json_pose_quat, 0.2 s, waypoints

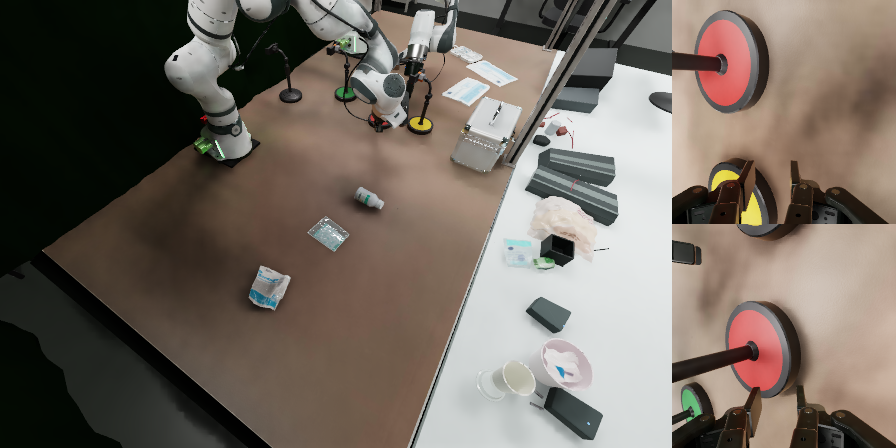R 432 -109 50, -32 52 -79, 40 -68 -61, 33. L 486 83 50, 17 -53 -83, -23 80 -55, 32. Camera 816 -1084 765, -29 49 -82, 85 52 1
{"right": {"position": [0.432, -0.109, 0.050], "rotation": [0.311, -0.912, -0.250, 0.090], "gripper": 0.033}, "left": {"position": [0.486, 0.083, 0.050], "rotation": [0.048, -0.134, 0.948, -0.285], "gripper": 0.032}}

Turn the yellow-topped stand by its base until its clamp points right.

{"right": {"position": [0.473, -0.084, 0.069], "rotation": [0.355, -0.915, -0.177, 0.068], "gripper": 0.032}, "left": {"position": [0.550, 0.103, 0.055], "rotation": [0.018, -0.103, 0.940, -0.326]}}
